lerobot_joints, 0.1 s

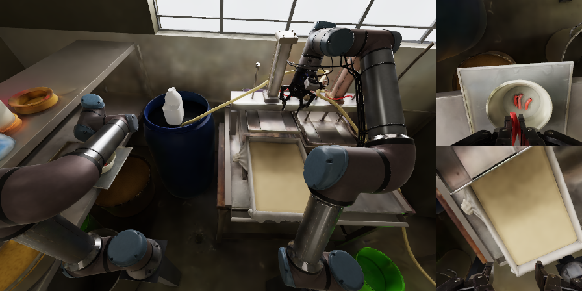R joints 90 -67 38 -45 -83 -155, 529 -212 469, -28 13 -95, -42 -91 0, 55. L joints 104 -87 107 -118 -72 -68, 461 715 221, 6 34 -94, -99 11 -2, 10. Camera -128 57 934, 67 4 -74, 9 -100 2
{"right_j1.pos": 90.2, "right_j2.pos": -67.2, "right_j3.pos": 38.4, "right_j4.pos": -45.0, "right_j5.pos": -83.0, "right_j6.pos": -155.1, "right_grip.pos": 63, "left_j1.pos": 103.7, "left_j2.pos": -86.9, "left_j3.pos": 106.8, "left_j4.pos": -118.1, "left_j5.pos": -72.2, "left_j6.pos": -68.2, "left_grip.pos": 11}

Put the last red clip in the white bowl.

{"right_j1.pos": 90.2, "right_j2.pos": -67.2, "right_j3.pos": 38.4, "right_j4.pos": -45.0, "right_j5.pos": -83.0, "right_j6.pos": -155.1, "right_grip.pos": 63, "left_j1.pos": 109.2, "left_j2.pos": -78.4, "left_j3.pos": 110.8, "left_j4.pos": -132.2, "left_j5.pos": -73.1, "left_j6.pos": -62.6, "left_grip.pos": 0}
